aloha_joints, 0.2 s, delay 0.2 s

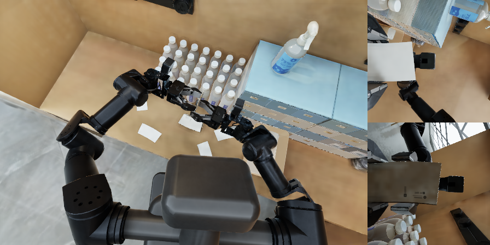R joints 3 -29 22 -118 -44 21 32, 384 11 241, 36 93 3, 87 -32 -36, 60. L joints -42 37 -51 -89 57 24 -73, 397 4 278, -36 -93 -3, -87 33 37, 68. Camera 111 37 962, 28 2 -96, 8 -100 0
[-0.734, 0.646, -0.894, -1.549, 0.995, 0.413, -1.268, 0.64, 0.058, -0.507, 0.392, -2.058, -0.770, 0.358, 0.552, 0.56]

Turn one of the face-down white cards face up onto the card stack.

[-0.771, 0.695, -0.866, -1.551, 1.028, 0.447, -1.315, 0.68, 0.068, -0.544, 0.348, -2.133, -0.827, 0.408, 0.524, 0.51]
